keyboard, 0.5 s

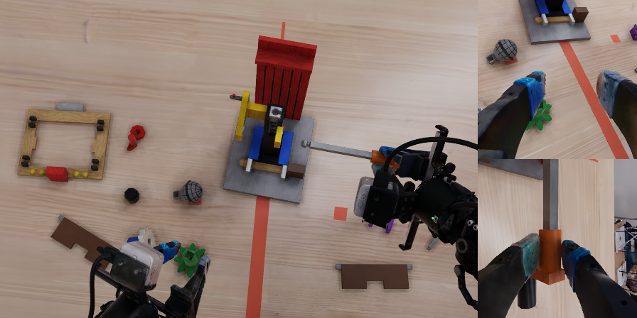R 188 781 274, -39 61 69, 14 -70 70, 16. L -61 788 149, 53 42 74, 85 -24 -47, 39. Camera 909, 0 94 33, 100 0 0

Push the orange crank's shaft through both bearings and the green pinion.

R> w1 x16 L> a30 f68 s26 i16 q3 j6
